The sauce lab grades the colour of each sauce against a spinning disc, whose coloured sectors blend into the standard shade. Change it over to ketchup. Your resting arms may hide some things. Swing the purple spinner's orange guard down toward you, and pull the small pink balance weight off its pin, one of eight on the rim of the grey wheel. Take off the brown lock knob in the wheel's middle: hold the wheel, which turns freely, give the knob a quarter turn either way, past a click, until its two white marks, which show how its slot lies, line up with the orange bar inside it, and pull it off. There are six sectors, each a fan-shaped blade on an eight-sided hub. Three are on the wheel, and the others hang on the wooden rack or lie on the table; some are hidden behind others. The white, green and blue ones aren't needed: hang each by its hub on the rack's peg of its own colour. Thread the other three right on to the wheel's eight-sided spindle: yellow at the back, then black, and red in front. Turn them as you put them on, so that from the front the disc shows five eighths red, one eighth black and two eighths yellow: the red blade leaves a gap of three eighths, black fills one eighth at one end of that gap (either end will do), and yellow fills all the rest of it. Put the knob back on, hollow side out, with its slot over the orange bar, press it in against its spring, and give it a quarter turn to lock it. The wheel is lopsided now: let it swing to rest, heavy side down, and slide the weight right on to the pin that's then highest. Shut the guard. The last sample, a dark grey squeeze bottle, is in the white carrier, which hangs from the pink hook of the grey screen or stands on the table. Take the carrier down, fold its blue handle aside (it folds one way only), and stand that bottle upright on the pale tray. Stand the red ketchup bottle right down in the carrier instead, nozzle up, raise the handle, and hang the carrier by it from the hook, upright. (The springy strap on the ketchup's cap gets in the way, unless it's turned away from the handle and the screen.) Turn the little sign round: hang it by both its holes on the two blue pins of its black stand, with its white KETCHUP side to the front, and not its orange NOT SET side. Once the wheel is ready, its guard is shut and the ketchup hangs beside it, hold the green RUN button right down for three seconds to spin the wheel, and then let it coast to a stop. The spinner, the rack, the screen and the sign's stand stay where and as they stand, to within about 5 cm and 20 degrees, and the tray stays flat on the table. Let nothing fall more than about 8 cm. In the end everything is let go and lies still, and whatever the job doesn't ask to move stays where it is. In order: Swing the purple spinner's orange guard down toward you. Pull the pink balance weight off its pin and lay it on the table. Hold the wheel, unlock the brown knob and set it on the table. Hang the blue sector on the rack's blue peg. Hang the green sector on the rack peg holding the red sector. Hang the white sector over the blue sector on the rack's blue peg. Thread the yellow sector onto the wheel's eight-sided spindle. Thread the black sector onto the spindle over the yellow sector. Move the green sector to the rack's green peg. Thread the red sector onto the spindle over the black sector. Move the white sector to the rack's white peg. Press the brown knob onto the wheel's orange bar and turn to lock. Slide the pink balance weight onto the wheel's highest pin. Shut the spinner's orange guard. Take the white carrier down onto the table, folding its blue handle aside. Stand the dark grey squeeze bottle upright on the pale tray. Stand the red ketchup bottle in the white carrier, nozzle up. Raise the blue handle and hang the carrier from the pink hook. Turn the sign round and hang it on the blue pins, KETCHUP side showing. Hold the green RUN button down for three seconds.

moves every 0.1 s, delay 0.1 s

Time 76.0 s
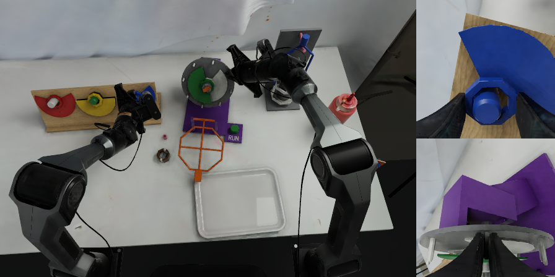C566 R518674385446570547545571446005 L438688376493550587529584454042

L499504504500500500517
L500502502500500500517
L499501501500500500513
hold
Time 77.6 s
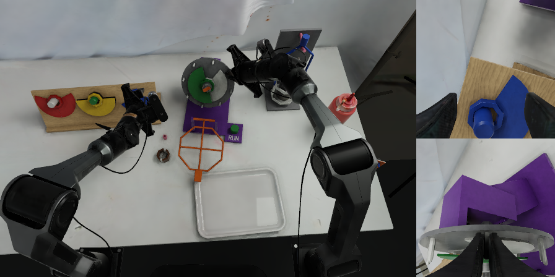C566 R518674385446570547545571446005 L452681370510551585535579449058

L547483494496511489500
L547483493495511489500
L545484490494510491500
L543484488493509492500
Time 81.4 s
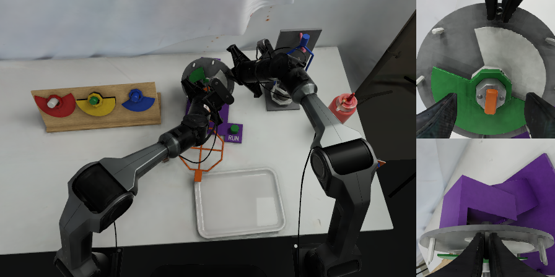C566 R518674385446570547545571446005 L494677374509550586561566456058

L499507512
L499505510
L500505509
L500505509500502499500
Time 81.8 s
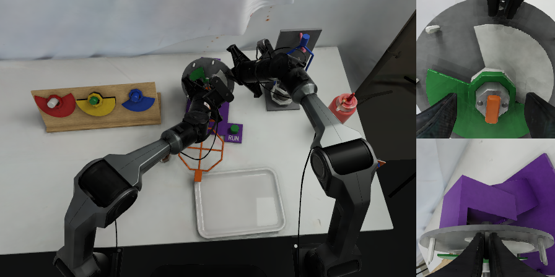C566 R518674385446570547545571446005 L493679377507550586561567457058

L500504507
L500503505
L500503504
L501502504
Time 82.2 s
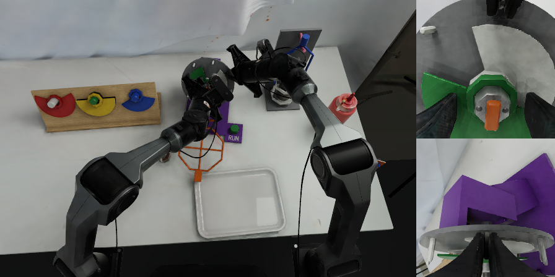C566 R518674385446570547545571446005 L494680378509550586560566456058

L500502503
L499501503
L499501503
L499501502
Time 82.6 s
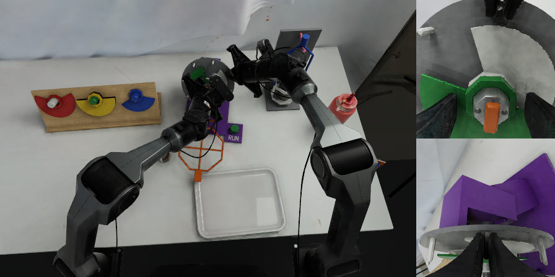C566 R518674385446570547545571446005 L493680379509549586560566456058

hold
L500501501500500500473
L500501500500500500473
L500500500500500500484
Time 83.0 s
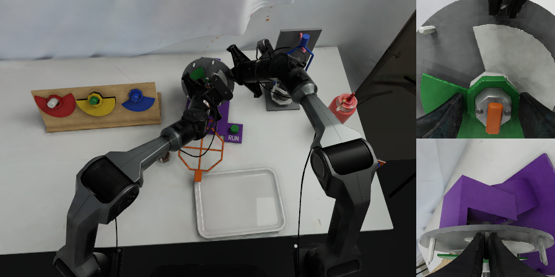C566 R518674385446570547545571446005 L494680379510550586560566455042

L500500500500500500489
L499500500500500500489
L499500501500499500489
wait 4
L500494491
L500488482
L499488479
L497487479
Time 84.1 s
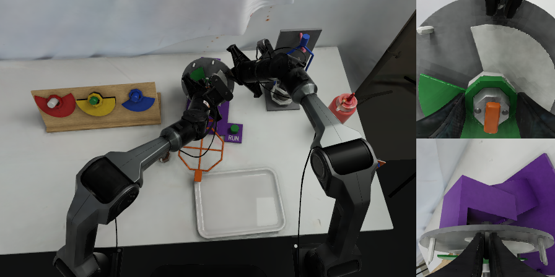C566 R518674385446570547545571446005 L493680378510550586560566455042

L498488481
L498489484
L498490486
L498492487
